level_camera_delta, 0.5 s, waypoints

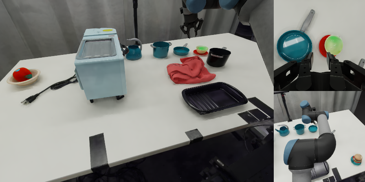R 351 275 911, 35 91 23, 94 -33 -11, 30. Camera 416, -2 63 78, 100 4 0

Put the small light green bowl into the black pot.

R529528507500498498501
